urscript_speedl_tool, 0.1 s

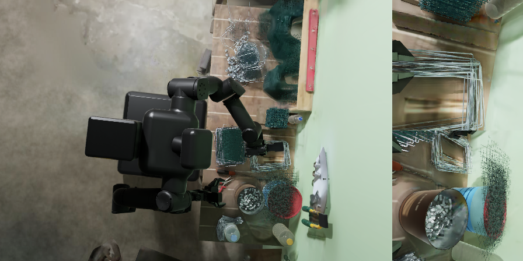R 176 1922 -309, 82 58 0, 1 -1 -100, 107. L 392 2033 -79, 37 93 4, 11 0 -99, 16. Camera 2085, 1 100 0, 100 -1 0

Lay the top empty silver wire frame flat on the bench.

speedl(in_tool([0.000, 0.000, 0.000, 0.00, 0.00, 0.00]), a=5) # right
rq_move(0) # right
speedl(in_tool([0.004, 0.002, 0.002, 0.00, 0.00, 0.00]), a=5) # left
rq_move(255) # left
